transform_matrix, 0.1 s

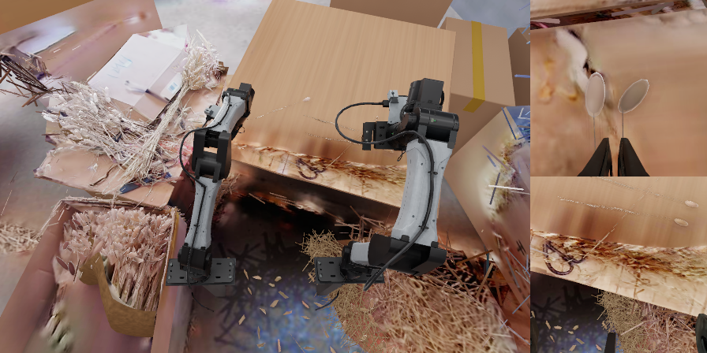R 276 -280 817, 50 -2 -86, -3 -100 0, 98. L 504 182 533, 15 41 -90, 91 -41 -3, 8. Camera -177 44 1455, 47 -1 -88, -1 -100 1
right matrix: 0.865 -0.029 0.502 0.276 -0.024 -1.000 -0.016 -0.280 0.502 0.001 -0.865 0.817; gripper: 0.098
left matrix: 0.378 0.914 0.151 0.504 0.815 -0.405 0.414 0.182 0.440 -0.033 -0.898 0.533; gripper: 0.008

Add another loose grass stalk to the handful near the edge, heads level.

right matrix: 0.864 -0.029 0.502 0.276 -0.024 -1.000 -0.015 -0.280 0.502 0.001 -0.865 0.818
left matrix: 0.501 0.835 0.226 0.513 0.753 -0.550 0.363 0.177 0.427 -0.012 -0.904 0.586
